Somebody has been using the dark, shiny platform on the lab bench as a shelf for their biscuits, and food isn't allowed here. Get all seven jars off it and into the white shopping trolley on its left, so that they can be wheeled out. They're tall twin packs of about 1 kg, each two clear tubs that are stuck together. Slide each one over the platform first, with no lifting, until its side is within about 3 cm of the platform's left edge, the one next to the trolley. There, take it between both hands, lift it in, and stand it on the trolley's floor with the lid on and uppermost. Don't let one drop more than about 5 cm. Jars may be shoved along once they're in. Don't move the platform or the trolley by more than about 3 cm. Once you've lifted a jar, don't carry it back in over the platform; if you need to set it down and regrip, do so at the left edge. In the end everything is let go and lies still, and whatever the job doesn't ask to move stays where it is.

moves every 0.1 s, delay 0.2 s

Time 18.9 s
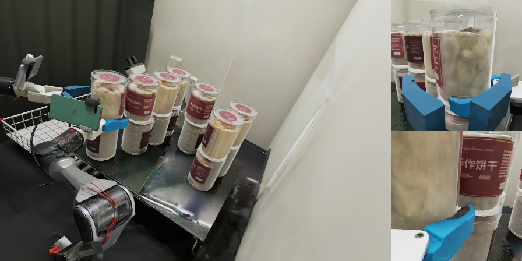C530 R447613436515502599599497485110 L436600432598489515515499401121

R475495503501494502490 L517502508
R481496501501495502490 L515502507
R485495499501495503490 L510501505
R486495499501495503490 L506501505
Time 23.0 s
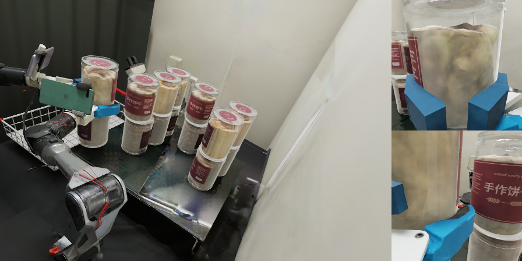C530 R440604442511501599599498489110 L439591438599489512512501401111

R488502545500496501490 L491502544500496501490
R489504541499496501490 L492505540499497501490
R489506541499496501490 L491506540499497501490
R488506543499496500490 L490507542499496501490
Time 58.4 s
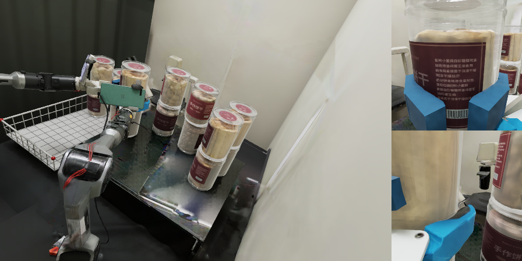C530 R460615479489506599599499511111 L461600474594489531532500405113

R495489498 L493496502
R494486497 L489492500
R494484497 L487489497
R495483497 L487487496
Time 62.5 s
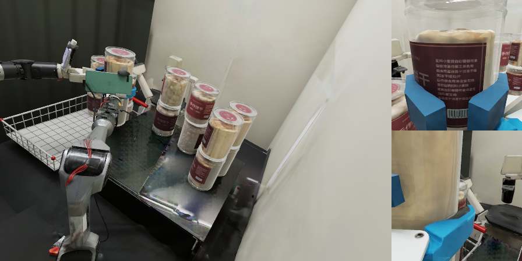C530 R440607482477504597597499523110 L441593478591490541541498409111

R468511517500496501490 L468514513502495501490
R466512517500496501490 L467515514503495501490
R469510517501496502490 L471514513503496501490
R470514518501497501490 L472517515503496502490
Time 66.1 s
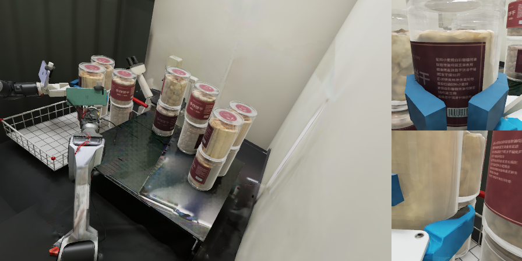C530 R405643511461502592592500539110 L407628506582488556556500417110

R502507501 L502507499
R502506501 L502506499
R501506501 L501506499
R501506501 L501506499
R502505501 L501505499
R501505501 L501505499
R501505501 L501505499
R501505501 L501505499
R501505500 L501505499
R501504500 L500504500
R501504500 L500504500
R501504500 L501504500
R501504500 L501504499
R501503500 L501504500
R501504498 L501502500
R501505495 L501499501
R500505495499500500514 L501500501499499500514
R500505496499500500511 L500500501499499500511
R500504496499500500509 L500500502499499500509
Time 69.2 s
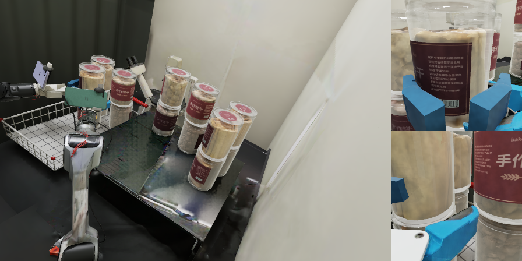C530 R414640496471508595596506528120 L405627500575494566566501425119

R528489475501505496500 L497485474499492500500
R530490477501505496500 L498485472498493500500
R536490481501505497500 L502485472498496499500
R539490485500505498500 L505484473
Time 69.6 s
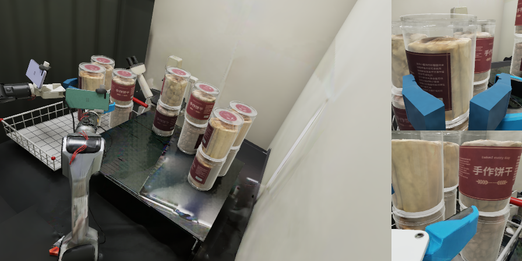C530 R422636489476508597597501524120 L404624492570496571572501430119

R540490486500505499500 L509484473
R538491488500504499500 L514483474499502498500
R536493488500504500500 L517483477500504499500
R535495489499503500500 L520482478500505499500
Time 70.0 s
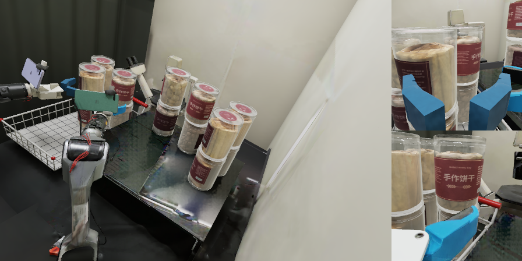C530 R437630484484506599599499516120 L408619483570497572572501430119

R536496490498503500500 L524479482501507499500
R536497492498503500500 L526477485502508498500
R536497492498504500500 L528477488502509498500
R536497493498504500500 L530481492501509498500
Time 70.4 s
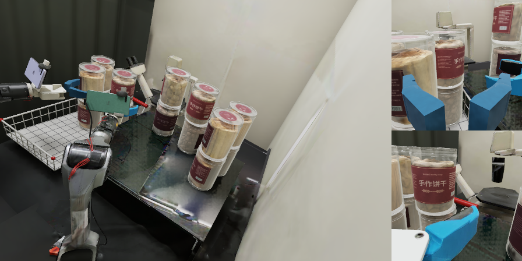C530 R453625481491505599600499509120 L416614477575496566566501425119

R537497494498504500500 L532482495501509498500
R538497495498503501500 L533481497501510498500
R538498496498503501500 L534480499502511497500
R538498497498503501500 L535480499502511497500
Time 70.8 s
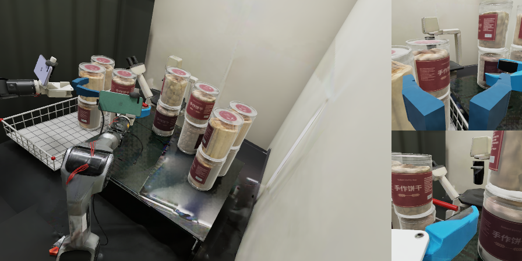C530 R466622479497504600600500503120 L424611477580496560560500420119

R537497498498504501500 L535480499502511497500
R537494500499504500500 L534480501501511497500
R538491502500504500500 L533481502501511497500
R536491502 L531482502501511497500
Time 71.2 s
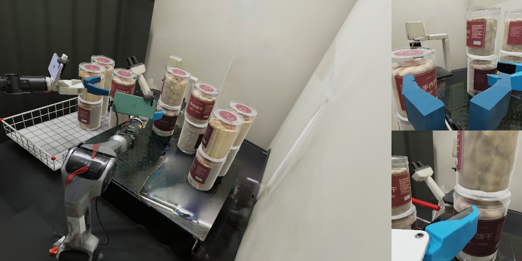C530 R482619478503504600600500497120 L436606479586494551551500414119

R525496503499501500500 L523486500501508498500
R520501504498501501500 L519487500501507498500
R517505506 L516488500501506498500
R517507506497501501500 L516488499501506498500
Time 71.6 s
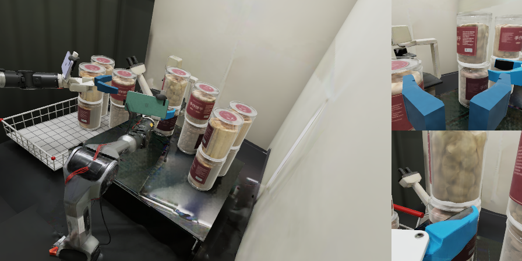C530 R491614478505501600600500495120 L443604481589493545545499411119

R516507506 L514490499501505498500
R513507506497501500500 L512490498501505498500
R511507506 L510491497501504498500
R509508505 L509491497501504498500
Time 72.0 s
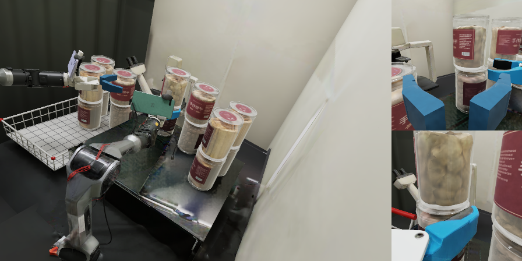C530 R496613479507501600600500493120 L447603482591492541541499409119

R509508505498501501500 L508491497501504498500
R509509505 L508491497501504498500
R508508505 L507491497501503498500
R506507505 L505492497501502499500
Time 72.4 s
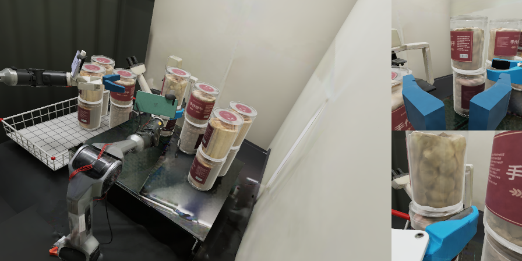C530 R499613479508501600600499492120 L450602483592491538538499408119

R503506505 L503492496
R500507505 L502493496
R500507504 L502494496
R500508504 L502494497
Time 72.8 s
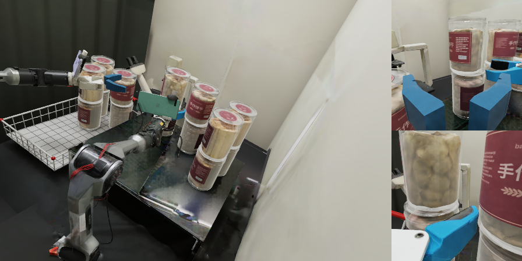C530 R501612479508501600600500492120 L450601483592491538538500407119

R500508504 L502494497
R500507504 L501494497
R500504502 L501497497
R500502501 L501498498
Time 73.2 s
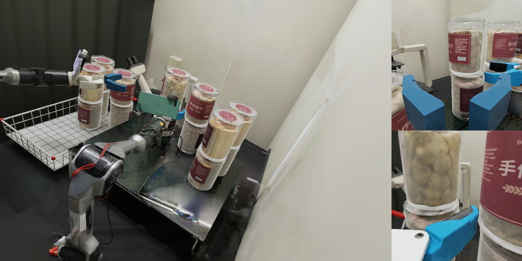C530 R501614480508502600600500492120 L451600483592490537538500407119

L501499498
hold
hold
hold
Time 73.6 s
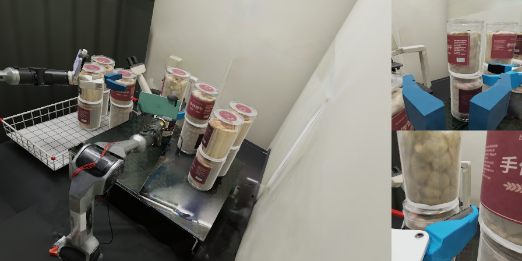C530 R501614480508503600600500492120 L451600482592490537537500407119

hold
R500500506
R501500512
R502499525
R503499536
R501500528
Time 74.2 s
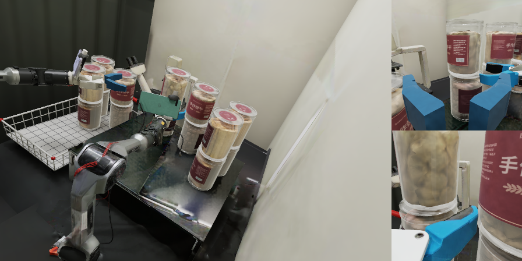C530 R502614484509503600600500491120 L451600482592490537537500407119

R501500529
R501499533
R501498526
R500500520
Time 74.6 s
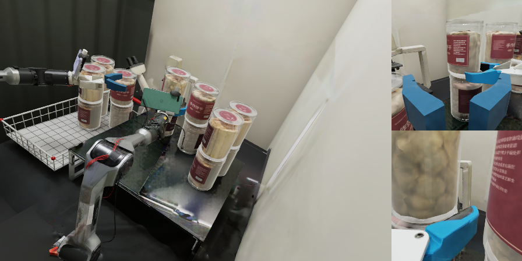C530 R503614495508503600600499492120 L451600482592490537537500407119

R499500516499501501500
R499499511
R499499505
R498499501500500500466
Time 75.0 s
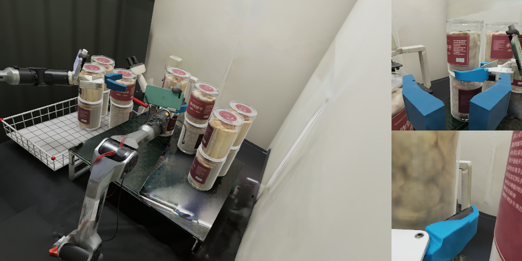C530 R503615501509504599600500491120 L451600482592490537537500407119

R498499500501500500466
R498499500501500500475
R499498500501500500475
R498498500501499500476
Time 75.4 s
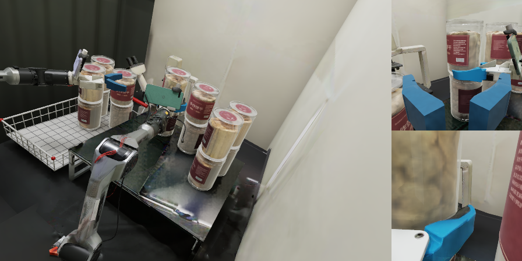C530 R503615502509504599600500491111 L451600482592490537537500407119

R494498499
R490497498501498501490
R482495495501497502490
R473494493501495503490
R460494489500493503490
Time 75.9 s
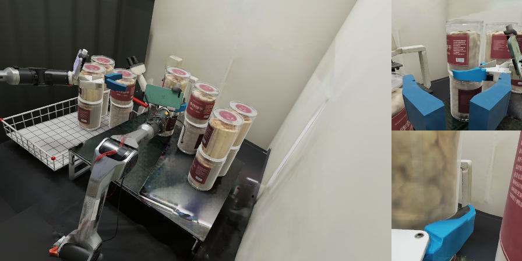C530 R502615501509504599600500491111 L451600482592490537537500407119

R449494487501491503490
R450494489501491503490
R446493489502490503490 L503500500
R443494488502489503490 L506499500
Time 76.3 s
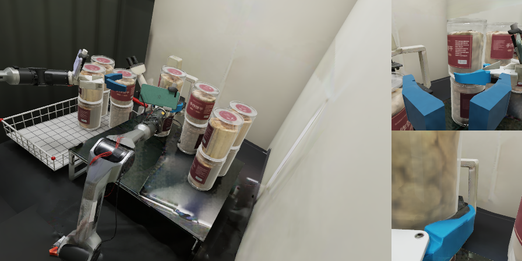C530 R495615497505506600600500495111 L451600482592490537537500407119

R445493487502489503490 L507499501
R443493485502489502490 L511500504
R441493483502489502490 L514499506
R448493485502490502490 L513499507
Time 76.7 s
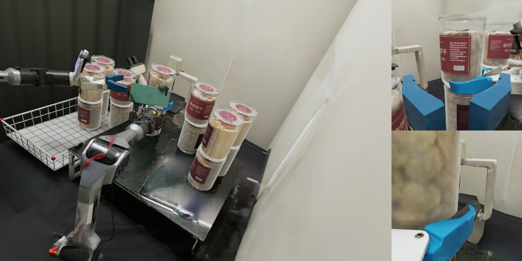C530 R481615493497506600600500503110 L454600480593490535535499406119

R452492486502491501490 L514499508
R456491486503492501490 L515499509
R463491487503493501490 L517500509
R468490489503494500490 L517500509
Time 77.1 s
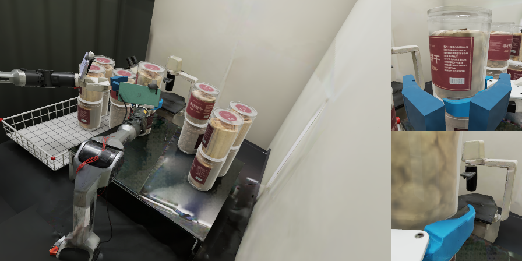C530 R471615489490506599600500510110 L460600481593490535535499406119

R475490493502495500490 L514500508
R480490495502496501490 L512500508
R484491495502497501490 L507500507
R485490496502497501490 L503499506
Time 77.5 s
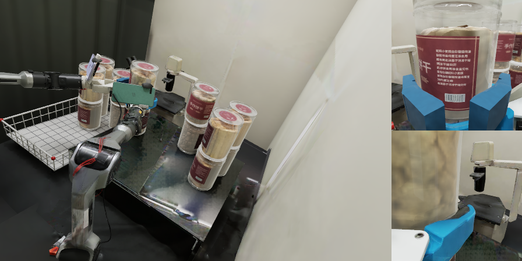C530 R467615488488506599599499512110 L465601482593490535535499406119

R485491496502497501490 L500499506
R485491496502497501490 L499498506
R487491496502497501490 L499498506501498500465
R491491497502498501490 L499498506501498500465
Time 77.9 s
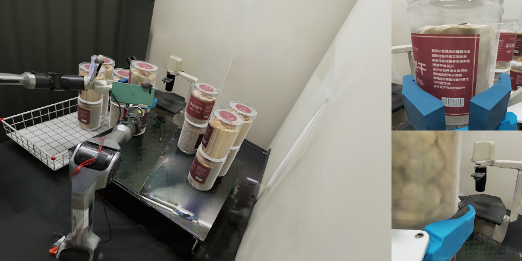C530 R465615488487506599599499513110 L466601482593490536536499407115

R493491498503499501490 L500498503501499500476
R493491498503499501490 L500498503501499500477
R493491498503498500490 L499499503501499500477
R491487496503498500490 L493494500
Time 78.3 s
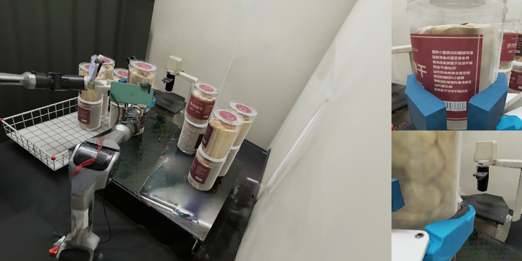C530 R465615487487506599599500513110 L466601482593490536536499407109

R490484494503498500490 L489489497
R489483493503498500490 L486487495
R489481493503498500490 L484485494
R491480494503498500490 L485484494
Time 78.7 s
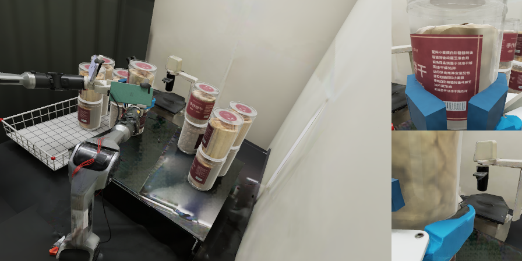C530 R464615487487507599599501513110 L465601482593491536536499407109

R492474492504498500490 L488478491
R492469489504498500490 L490471488
R493469491505499500490 L491472490502500498490
R495470493506499500490 L491473493503499497490
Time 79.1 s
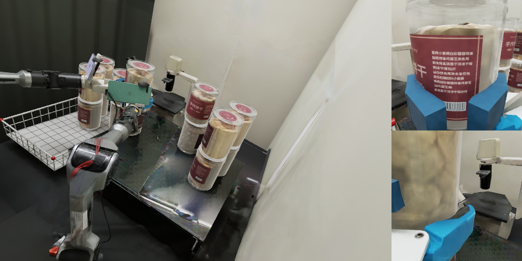C530 R463615485486509599599501514110 L463601481593493537537498407109

R495470495507499499490 L492473495504499496490
R495470495507498499490 L492473495504499496490
R496470496507498499490 L492473495504499496490
R496470496507499499490 L492473495504499496490
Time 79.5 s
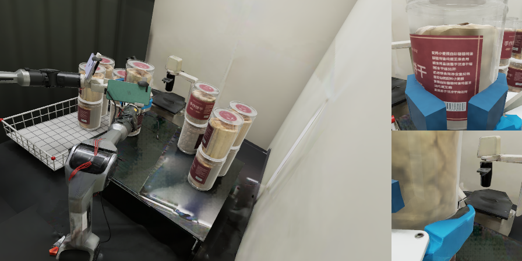C530 R462615485486510599599502513110 L463601480593494537536497407109

R496471496507499499490 L492474496504499496490
R497474497507499499490 L493477497504500497490
R498479498506499499490 L495482498503500497490
R499485499504499500490 L497488499
